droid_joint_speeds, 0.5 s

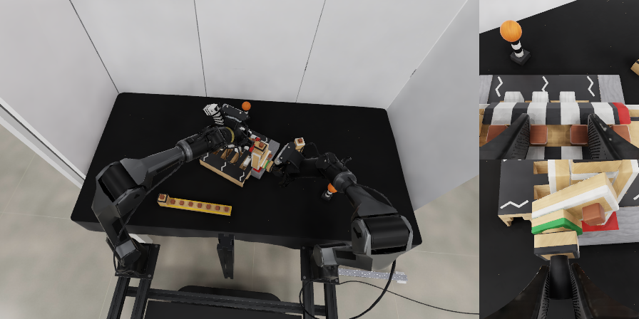R joints 7 79 -40 51 39 -86, 275 -158 103, 32 55 -77, 85 -53 -2, 17. L joints -48 103 -82 26 31 -34, 381 -27 167, 61 -36 -71, -50 -87 1, 45. Camera -158 -24 922, 50 0 -87, 3 -100 2

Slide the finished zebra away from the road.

[0.03, 0.02, -0.01, 0.01, -0.03, 0.00, 1.00, 0.02, 0.00, 0.06, 0.01, -0.06, -0.01, 1.00]
